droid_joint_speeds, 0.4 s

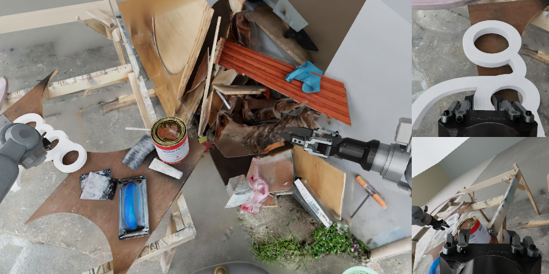R joints -132 20 103 131 113 -29 -13, 404 -192 242, 64 70 -31, 49 -69 -54, 60. L joints 140 26 -95 -79 -144 21 -55, 603 537 12, 40 32 -86, 62 -78 0, 35. Camera 127 70 798, 48 -10 -87, -20 -98 0

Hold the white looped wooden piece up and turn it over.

[0.00, -0.20, -0.06, 0.01, 0.22, 0.11, 0.16, 0.41, -0.09, -0.02, -0.03, -0.05, -0.03, 0.05, -0.11, 1.00]
